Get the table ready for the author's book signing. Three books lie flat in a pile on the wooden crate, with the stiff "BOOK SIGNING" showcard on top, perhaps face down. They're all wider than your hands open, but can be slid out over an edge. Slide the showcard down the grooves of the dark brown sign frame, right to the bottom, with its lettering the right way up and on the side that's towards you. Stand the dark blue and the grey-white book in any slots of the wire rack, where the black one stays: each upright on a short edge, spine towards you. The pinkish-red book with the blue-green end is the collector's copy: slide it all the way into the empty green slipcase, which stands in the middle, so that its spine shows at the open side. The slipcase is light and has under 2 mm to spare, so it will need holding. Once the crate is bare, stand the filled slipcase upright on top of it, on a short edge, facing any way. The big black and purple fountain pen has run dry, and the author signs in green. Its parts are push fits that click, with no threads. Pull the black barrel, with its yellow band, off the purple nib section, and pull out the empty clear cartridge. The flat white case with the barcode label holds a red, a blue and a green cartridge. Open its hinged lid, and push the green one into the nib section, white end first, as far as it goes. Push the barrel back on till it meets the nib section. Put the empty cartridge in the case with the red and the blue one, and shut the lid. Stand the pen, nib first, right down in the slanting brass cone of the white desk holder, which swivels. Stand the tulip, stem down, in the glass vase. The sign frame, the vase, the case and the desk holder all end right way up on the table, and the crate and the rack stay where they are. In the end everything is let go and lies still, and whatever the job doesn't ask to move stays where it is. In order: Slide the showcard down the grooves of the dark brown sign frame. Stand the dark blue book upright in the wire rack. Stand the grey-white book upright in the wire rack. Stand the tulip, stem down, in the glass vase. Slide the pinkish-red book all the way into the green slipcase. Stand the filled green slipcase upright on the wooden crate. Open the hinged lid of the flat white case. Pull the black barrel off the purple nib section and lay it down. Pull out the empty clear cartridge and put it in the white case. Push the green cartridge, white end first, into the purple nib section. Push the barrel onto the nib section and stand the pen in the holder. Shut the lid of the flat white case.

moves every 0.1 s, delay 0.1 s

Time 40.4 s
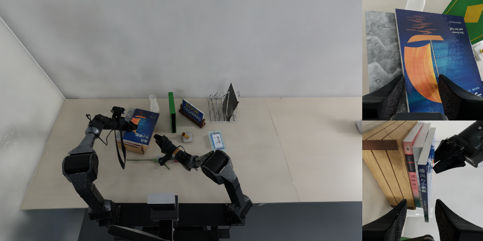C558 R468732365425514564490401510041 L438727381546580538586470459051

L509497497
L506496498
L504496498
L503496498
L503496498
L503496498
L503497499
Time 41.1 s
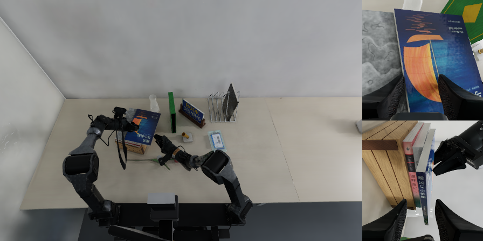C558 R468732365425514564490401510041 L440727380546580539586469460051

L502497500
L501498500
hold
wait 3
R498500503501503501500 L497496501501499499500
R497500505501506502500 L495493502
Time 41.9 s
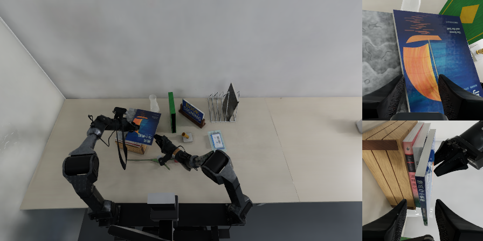C558 R467732364425514564490401509041 L441726380547579539586469460051

R493499511502512503500 L490486502
R493497517502517505500 L485480501
R493496520503515506500 L474476497500500501505
R494496520504511506500 L465476491499500502505
R496497514504506504500 L470485491
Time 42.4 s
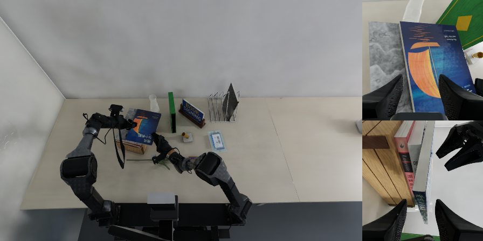C558 R463732370435508576496400508041 L436718380548578541586468461055

R495496513504503504500 L469487487
R493495514504502504500 L466487484
R493495513504501504500 L469487484
R492495514505501504500 L472489486
R492495517505501504500 L476491488500502502500
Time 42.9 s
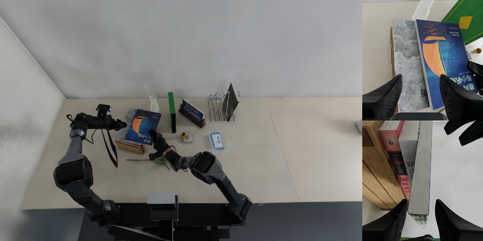C558 R460732374436502577501400503041 L425712375548578541587467462055

R493495516505501504500 L483495491500502502500
R495495514504501503500 L489498495
R498495509503501502500 L493500497
R500496506 L494500498
R502496504502501501460 L494500498
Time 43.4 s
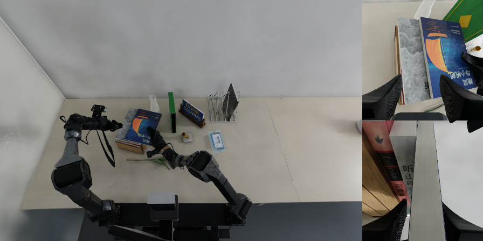C558 R457731378437497577504400499041 L422711373548578541586467462055

R502496504501501501460 L494501498
R502496504501501501473 L495501499
R502498503500501500488 L497501499
R502498503500501500488
R502498503500501500488
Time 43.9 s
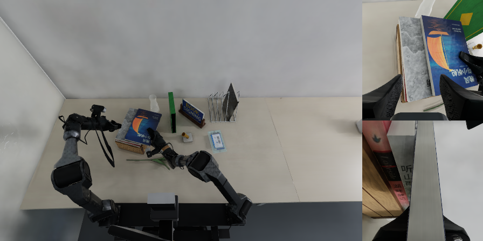C558 R457731378437496577504400498012 L421711373547579540586468461055

R502495503
R502492502501500501490
R502486502
R502481501
R501480500
R501477499
R500475499503500503490
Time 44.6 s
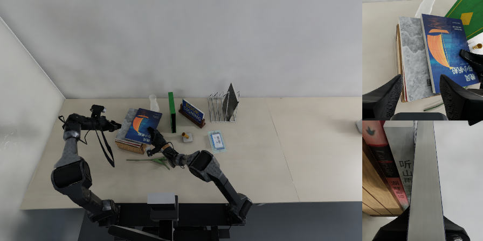C558 R457730379437499577502400500012 L421711373547579540586468461055

R500474499503500503490
R500473499503500503490
R500474498503500503490
R501475498503501504490
R501475498503501504490
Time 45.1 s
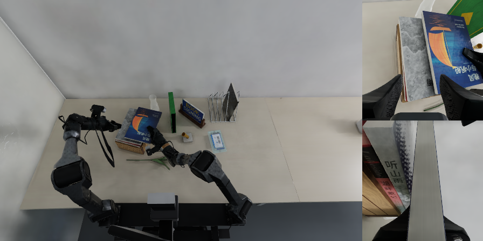C558 R457727379436499577502400500012 L421711373547579540586468461055

R501477498503501503490
R500479498503500503490
R500481498503500503490
R500482498503500504490
R500482498503500504490
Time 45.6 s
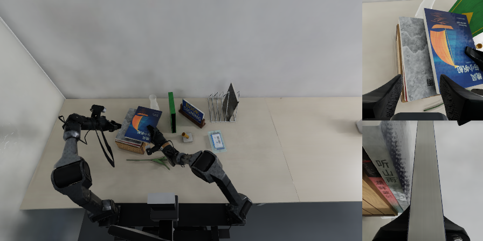C558 R457726379437499577502400499012 L421711373547579540586468461055

R500482498503500504490
R500484498502500503490
R500488499502500503490
R499493499
R499498499
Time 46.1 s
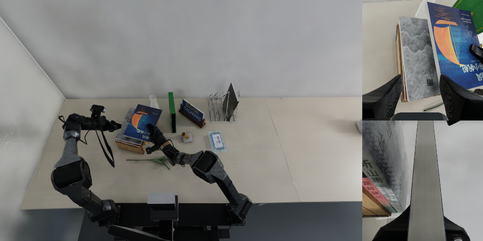C558 R457721379437495577504400497012 L421711373547579540586468461055

hold
hold
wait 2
R502494495494499499490
R504487489489498498490
R511477474478496497490
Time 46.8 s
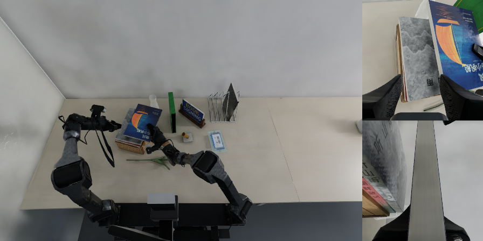C558 R458719378437498577504400501012 L421711373547579540586468461055

R517471460470494496490
R524474446466492495490
R528480437466491494490
R533490436467492494490
R536497438469493495490
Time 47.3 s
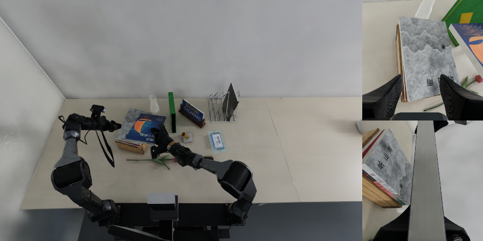C558 R469705358431530566499409541012 L421711373547579540586468461055

R547500463471502499490
R557501488474510503490
R568501510476519506490
R574501518476524509490
R575501516477527511490
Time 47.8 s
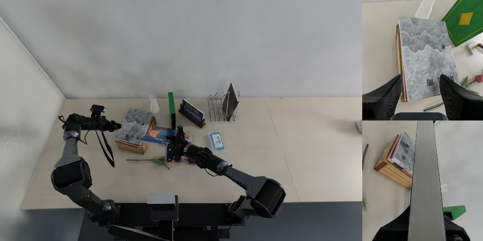C558 R492701353439548563515429569012 L421711373547579540586468461055

R574502511478527511490
R573504504479528511490
R573506500480529510490
R566509503481530511490
R561512509482531511490
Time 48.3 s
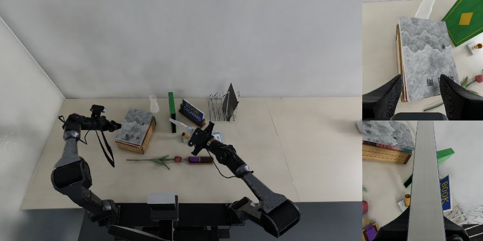C558 R519699358456555571552452570012 L421711373547579540586468461055

R552516523484531513490
R546518534486531514490
R543519542489532515490
R543520546490532515490
R547521546492532515490
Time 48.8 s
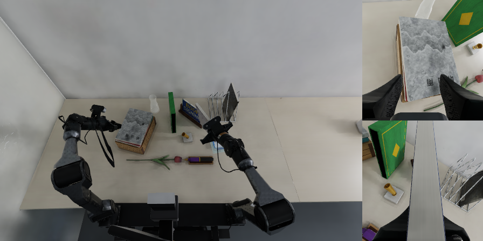C558 R541705372480563575590481540012 L421711373547579540586468461055

R548522544493532515490
R541519535495526513490
R534517527496520510490
R520511516498511504490
R511506508498505501490
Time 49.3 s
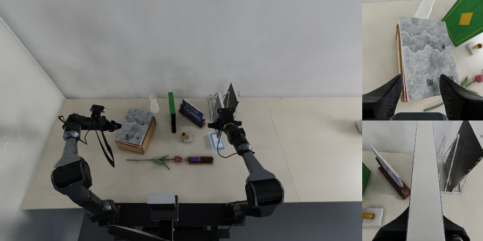C558 R556711385495566575600501506012 L421711373547579540586468461055

R505504504
R504503503
R504505502
R504506502498500498490
R503505501498499498490
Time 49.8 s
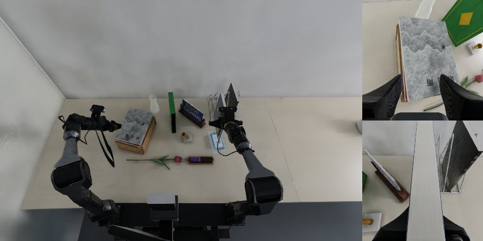C558 R557711387496566575600502504012 L421711373547579540586468461055

R502503500
R501502499
hold
hold
hold
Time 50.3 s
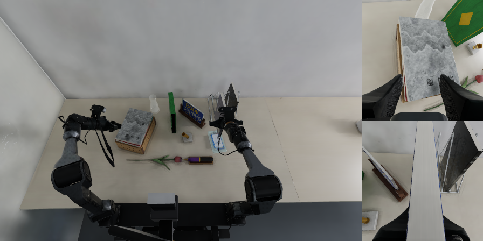C558 R557712387496566575600499506012 L421711373547579540586468461055

R500502501
R500503502
R500504505
R500503507500501499490
R500503511
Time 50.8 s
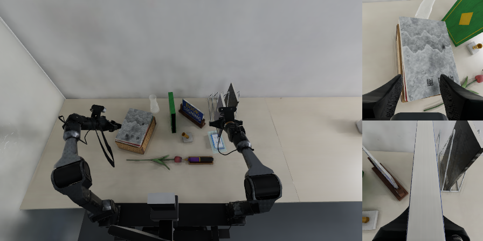C558 R558714387496568573600499506012 L421711373547579540586468461055

R500502513
R498503515
R497503517
R498503520
R498503522503499500490
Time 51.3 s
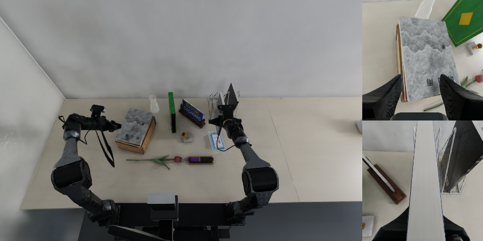C558 R558717393498569572600499504012 L421711373547579540586468461055

R498504526504499500490
R498506530504500500490
R499507533504500501490
R499507534504500501490
R499506533504500500490
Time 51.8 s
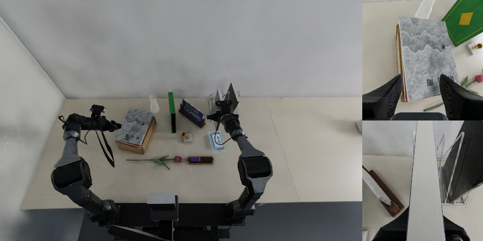C558 R557722404497568573600499505012 L421711373547579540586468461055

R499506533504500500490
R499505532504500500490
R499504531504500500490
R499503527504500501490
R499502524505500501490
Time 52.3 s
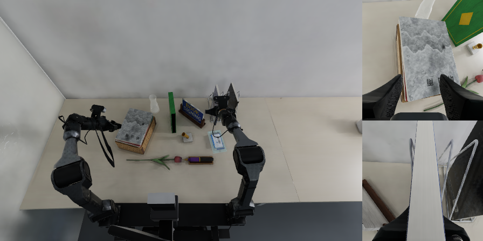C558 R556727416497567574600499505012 L421711373547579540586468461055

R500500520505500500490
R499499518505500500490
R500497514505500500490
R500497511505500500490
R500498509505500500490
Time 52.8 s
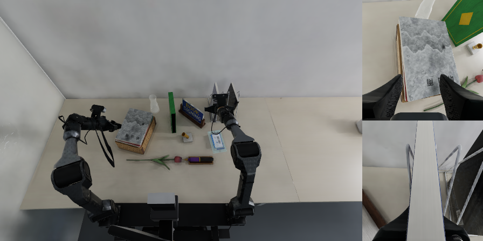C558 R556730421497565576600499505012 L421711373547579540586468461055

R499498507505500500490
R498498505504499500490
R498499503504499501490
R497501501504499500490
R498501501504500501490
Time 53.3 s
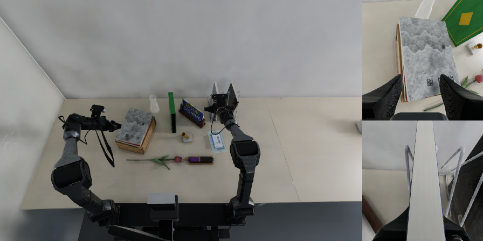C558 R556731423496562578600499505012 L421711373547579540586468461055

R498501500
hold
hold
hold
R498499499
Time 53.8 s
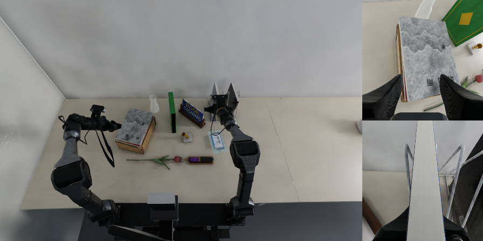C558 R556731424497561579600500504012 L421711373547579540586468461055

R498499499
R498499500
hold
R498499500
R499499500
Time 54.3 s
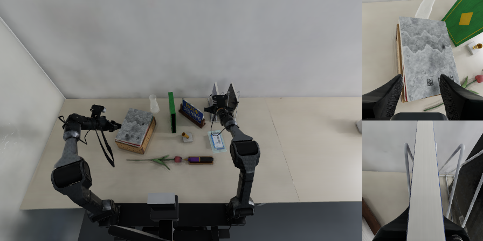C558 R556731424497560580600500505012 L421711373547579540586468461055

hold
hold
R499499500500500500516
R499499500500500500516
R500499500500500499513
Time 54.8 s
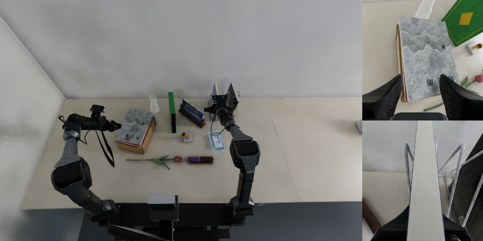C558 R556731424496560580600500505026 L421711373547579540586468461055

hold
R501501499
hold
R501501497
R501501495
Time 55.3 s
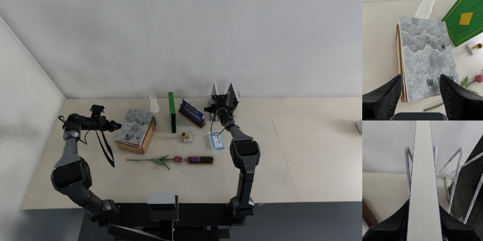C558 R556730424497559581600499505027 L421711373547579540586468461055

R501500491498500500500
R501500487
R501498483
R501496479497500500500
R501493474497500500500
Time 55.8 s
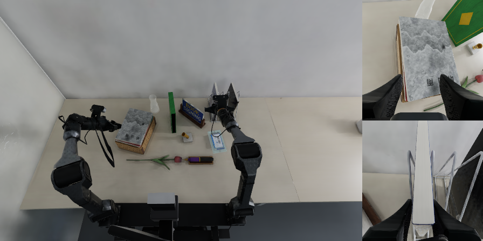C558 R556726420497559581600499505027 L421711373547579540586468461055

R502490470497500500500
R502493473497500500500
R502496478496500500500
R501503486496500500500
R501507491496500500500
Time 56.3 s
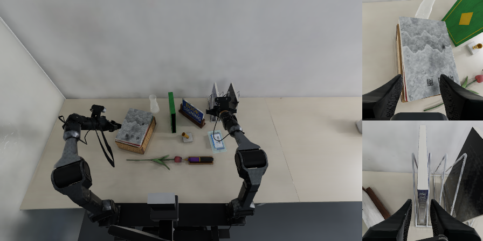C558 R556719412496558581600499505027 L421711373547579540586468461055

R501510494496500500500
R501510494496501500500
R501510495497501500500
R501510495497501500500
R501508496
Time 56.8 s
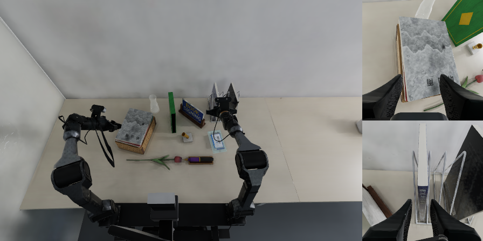C558 R557721411496560580600500505027 L421711373547579540586468461055

R500505498
R500503499
hold
hold
hold
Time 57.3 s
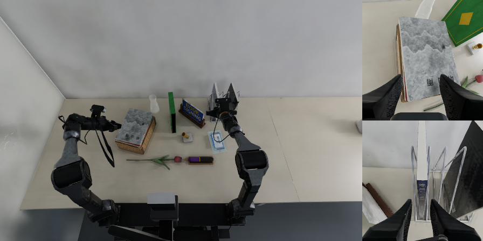C558 R557722411497560580600499505027 L421711373547579540586468461055

R494497493502495496520 L501505508500500499495
R489494485505491493520 L503510516500500498495
R478487473511482485510 L506523532499499496500
R469478466516475479500 L510532544499498495500
R456479469519469474500 L511530543500498495500
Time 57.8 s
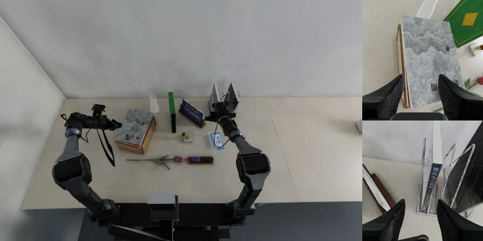C558 R551721401491557582597485521046 L421718380549578538585465462051

R447483475520467474500 L510524535501498496500
R439489478521466474500 L507512521501498497500
R435492476521464475500 L504503512
R434493471522464476500 L503499506
R434492467522464478500 L503498505
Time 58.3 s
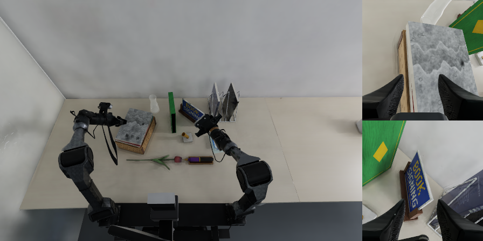C558 R526719389466543583565447554046 L423725387551577538585462464051

R435492462522464481500 L503498504
R437493459522465483500 L503498504
R437497469524466484500 L503499503
R437501480527467485500 L502499502
R435512495530467486500
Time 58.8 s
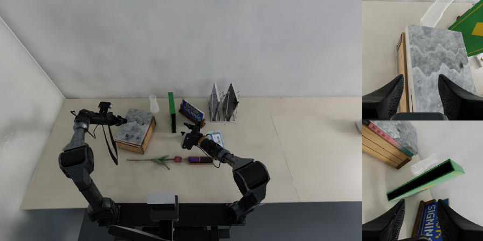C558 R501720373436532570519419555046 L423724388551576539585462464051

R433520504532468487500
R434526503533468489500
R436529498534469491500
R449525494528475495500
R462520493522481498500
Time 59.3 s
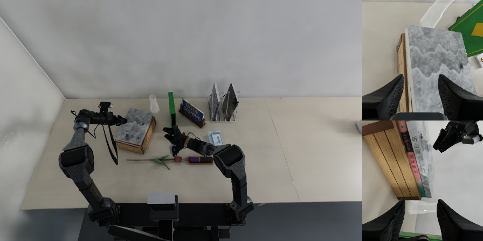C558 R475733371413520546486402517046 L423724388551576539585462464051

R479510496513490500500
R490502499507495501500
R497498501503499502500
R498497502
R499497502
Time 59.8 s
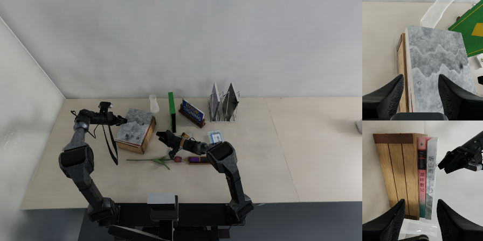C558 R470736370410517540484401506046 L423724388551576539585462464051

R499498502
R499498502
R500498502
R500499502
hold
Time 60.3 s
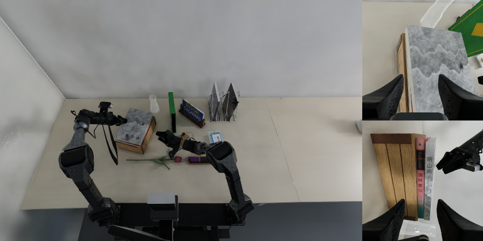C558 R470735370409515539486401505046 L423724388551576539585462464051

hold
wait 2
L500502501
L500505501500501500500
L501509502500502500500
L502513503
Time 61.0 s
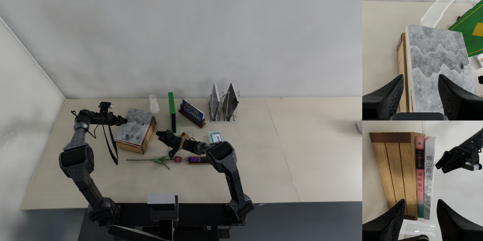C558 R470735370409515540486401505046 L423725389552576539585461464051

L502512503501502501500
L501511502
L501508500
L501507498
L501506498
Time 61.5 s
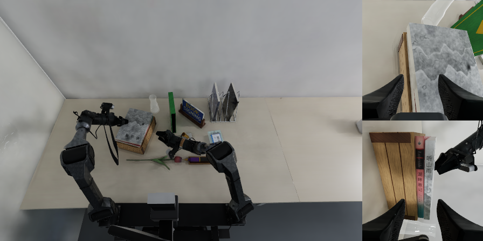C558 R470735370409515540486401505046 L424729390551576539585463462051

L501505497
L502504497
L504503496
L508503495
L511503494
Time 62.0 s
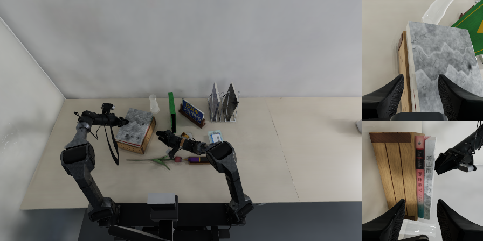C558 R470735370409515540486401505046 L424730390552576539584462462051

L515501493
L517498493
L518496493
L519496493
L522496491
